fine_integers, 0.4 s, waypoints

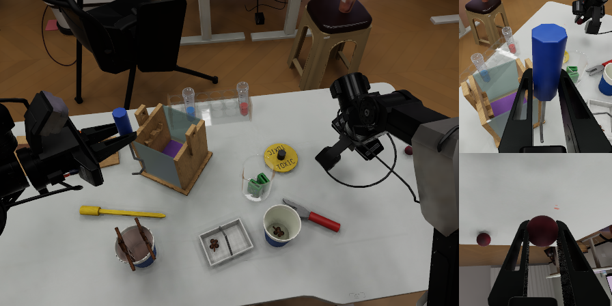R 457 -358 69, 33 -33 -88, 87 48 15, 22. L 393 129 295, 48 -86 -19, -88 -48 0, 20. Camera 74 13 688, 54 -9 -84, -16 -99 0
45670,-35823,6877,13975,22679,-1473,2229,39313,12864,29467,17445,-10330,14402,1993

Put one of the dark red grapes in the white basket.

35396,-24458,14034,13162,24448,1065,1956,39332,12878,29474,17462,-10308,14404,0
